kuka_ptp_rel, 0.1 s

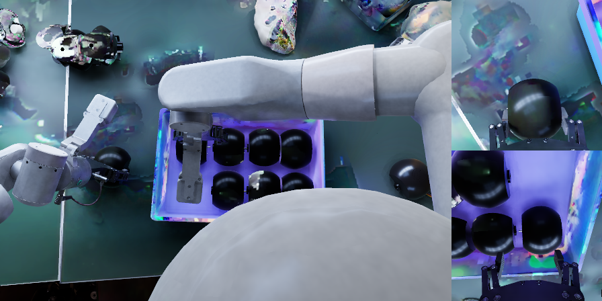R joints 89 1 -112 -82 -2 -1 67, 361 82 106, 8 0 -100, 9 100 1, 70. L joints -71 76 109 -116 -91 37 21, 324 290 53, 27 -12 -96, -42 -91 0, 68. Camera 110 44 899, 27 -1 -96, -5 -100 0

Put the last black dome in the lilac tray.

R: PTP_REL {A1 0.89, A2 2.70, A3 -0.13, A4 -2.62, A5 -0.11, A6 -0.25, A7 -0.05}
R: GRIP(70.6)
L: PTP_REL {A1 -0.67, A2 0.72, A3 -0.43, A4 -0.88, A5 -0.56, A6 0.96, A7 0.26}
L: GRIP(26.8)
